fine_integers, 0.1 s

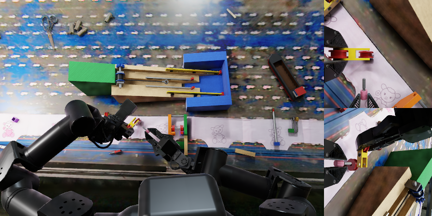R 299 121 73, 56 66 -50, 76 -65 0, 12. L 319 217 57, 16 -13 -98, -66 -75 -1, 23. Camera 153 -7 1102, 24 7 -97, 1 -100 -7
29897,12139,7267,-21897,-10046,-12602,1213,31881,21661,5723,28619,-10775,3034,2259

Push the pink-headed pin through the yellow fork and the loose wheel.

29898,12141,7267,-21895,-10046,-12603,0,31842,21431,4859,28432,-10806,3123,848
